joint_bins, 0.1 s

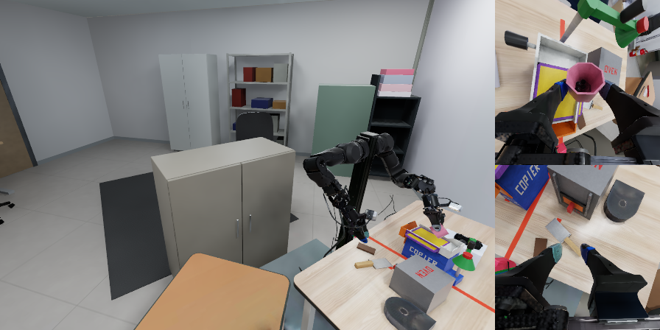R joints 22 90 -84 118 69 -17 6, 205 -221 150, 60 25 -76, 38 -92 0, 30. L joints -31 -22 38 93 -64 39 48, 377 19 200, 56 -43 -71, 0 -85 52, 50. Camera 590 -1112 843, -76 52 -39, 56 83 0

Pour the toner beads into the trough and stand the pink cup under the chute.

128 128 128 128 128 128 128 82 128 134 122 124 134 126 133 117
